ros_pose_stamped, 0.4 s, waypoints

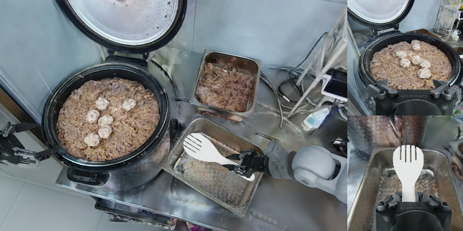R 405 -153 117, 35 58 -74, 86 -51 0, 31. L 407 361 338, 58 -58 -57, -70 -71 1, 102. Camera 95 34 951, 51 -1 -86, -2 -100 0
right_pose: {position: {x: 0.4051, y: -0.1533, z: 0.1175}, orientation: {x: -0.810, y: -0.460, z: -0.315, w: 0.180}}
right_gripper: {position: 0.0309}
left_pose: {position: {x: 0.4069, y: 0.3609, z: 0.3376}, orientation: {x: 0.820, y: -0.336, z: 0.427, w: 0.179}}
left_gripper: {position: 0.1018}

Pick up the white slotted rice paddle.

right_pose: {position: {x: 0.4053, y: -0.1526, z: 0.1261}, orientation: {x: -0.814, y: -0.451, z: -0.318, w: 0.181}}
right_gripper: {position: 0.0000}
left_pose: {position: {x: 0.4106, y: 0.3594, z: 0.3408}, orientation: {x: 0.819, y: -0.337, z: 0.428, w: 0.179}}
